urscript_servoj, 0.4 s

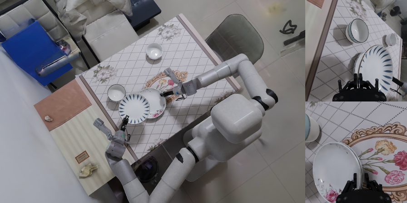R joints 56 24 -87 -106 127 -2 -60, 372 65 53, 37 39 -84, -1 -91 -42, 22. L joints 79 69 -74 -114 -142 51 24, 353 368 191, 50 -42 -76, 22 -78 58, 5. Camera 126 336 1497, 17 -12 -98, -58 -81 0
servoj([0.9739, 0.4146, -1.5241, -1.8581, 2.2216, -0.0400, -1.0552]) # right
rq_move(177) # right
servoj([1.3738, 1.2080, -1.2958, -1.9907, -2.4755, 0.8865, 0.4181]) # left
rq_move(236) # left

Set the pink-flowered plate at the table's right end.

servoj([0.9690, 0.3992, -1.5348, -1.8362, 2.2061, -0.0436, -1.0471]) # right
rq_move(255) # left
